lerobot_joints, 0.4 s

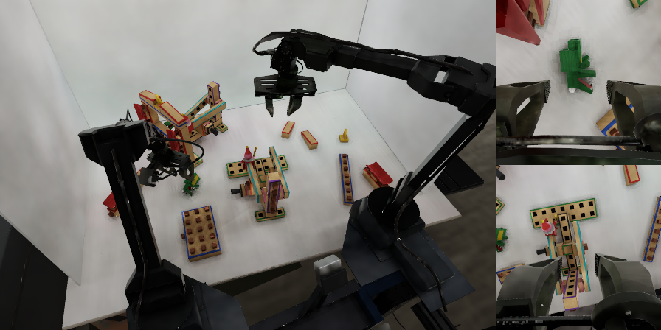R joints 31 -6 9 -8 79 54, 318 -122 322, 17 -5 -98, -37 -93 -2, 37. L joints -8 30 11 -22 52 -127, 411 171 78, -6 -28 -96, -73 -64 23, 65. Camera -220 190 828, 60 -24 -76, -38 -92 -1
{"right_j1.pos": 31.1, "right_j2.pos": -5.8, "right_j3.pos": 9.2, "right_j4.pos": -8.0, "right_j5.pos": 78.8, "right_j6.pos": 54.0, "right_grip.pos": 55, "left_j1.pos": -8.0, "left_j2.pos": 30.3, "left_j3.pos": 11.2, "left_j4.pos": -22.2, "left_j5.pos": 51.7, "left_j6.pos": -126.5, "left_grip.pos": 95}

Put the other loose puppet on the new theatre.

{"right_j1.pos": 31.1, "right_j2.pos": -5.8, "right_j3.pos": 9.2, "right_j4.pos": -8.0, "right_j5.pos": 78.8, "right_j6.pos": 54.0, "right_grip.pos": 55, "left_j1.pos": -8.8, "left_j2.pos": 32.2, "left_j3.pos": 11.4, "left_j4.pos": -23.0, "left_j5.pos": 49.0, "left_j6.pos": -126.6, "left_grip.pos": 96}
